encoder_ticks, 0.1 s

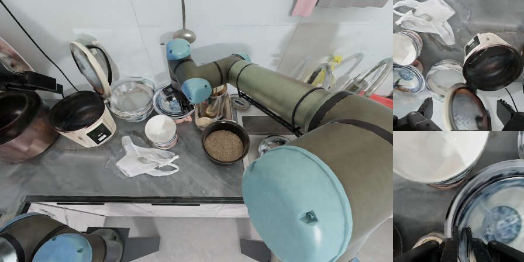R joints 117 -61 82 -115 -90 82, 549 79 324, 5 4 -100, 82 58 6, 11. L joints 72 -127 111 -105 -83 -16, 378 407 620, 51 -2 -86, 0 100 -3, 87. Camera 68 -4 943, 51 3 -86, 3 -100 -2
3378,1354,2986,742,1025,2986,11,2866,607,3312,857,1109,1872,87

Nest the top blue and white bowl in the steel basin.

3371,1308,3072,618,1041,2980,0,2866,607,3312,857,1109,1872,87
